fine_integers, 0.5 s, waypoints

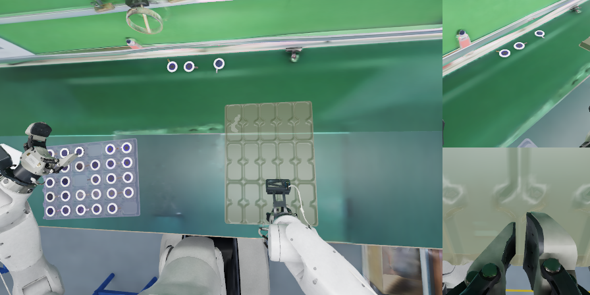R 290 -285 73, 7 0 -100, 2 -100 0, 5. L 519 311 301, 76 -64 -11, -64 -77 0, 126. Camera 453 -205 835, 6 15 -99, 0 -99 -15
29006,-28539,7277,-31365,-237,-1162,516,51906,31150,30061,19284,-6994,17301,12620

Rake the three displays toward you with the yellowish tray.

33922,-22416,8886,-31470,-316,-603,0,51885,31150,30067,19266,-6997,17303,12620
